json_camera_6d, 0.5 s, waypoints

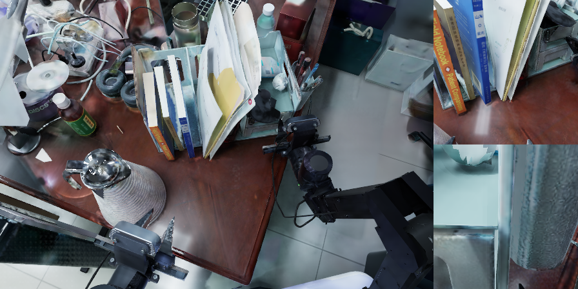R 183 -63 788, -18 -84 51, 98 -17 7, 31. L -105 140 563, 33 -72 61, 94 32 -13, 41. Camera 779, 0 -39 -92
{"right": {"position": [0.183, -0.063, 0.788], "rotation": [-0.023, -0.513, -0.858, 0.983, -0.168, 0.074], "gripper": 0.031}, "left": {"position": [-0.105, 0.140, 0.563], "rotation": [0.104, -0.614, -0.782, 0.939, 0.319, -0.126], "gripper": 0.041}}

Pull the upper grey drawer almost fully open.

{"right": {"position": [0.193, -0.031, 0.774], "rotation": [-0.027, -0.518, -0.855, 0.988, -0.145, 0.057], "gripper": 0.000}, "left": {"position": [-0.107, 0.150, 0.563], "rotation": [0.144, -0.631, -0.763, 0.918, 0.373, -0.135], "gripper": 0.042}}
